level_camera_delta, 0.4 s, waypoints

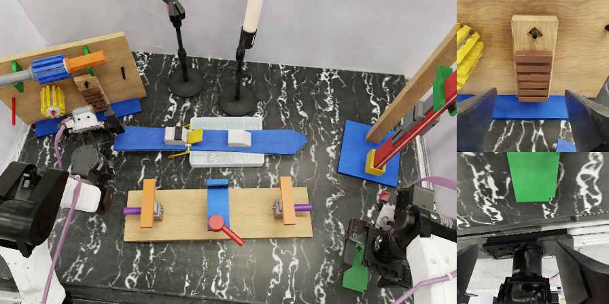R 303 791 73, -8 100 -3, 94 7 -34, 84. L -336 776 465, -28 -11 95, 96 -1 28, 75. Camera 893, 1 91 41, 100 -1 0

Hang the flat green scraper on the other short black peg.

R517520496504492491501 L500500500500500500501
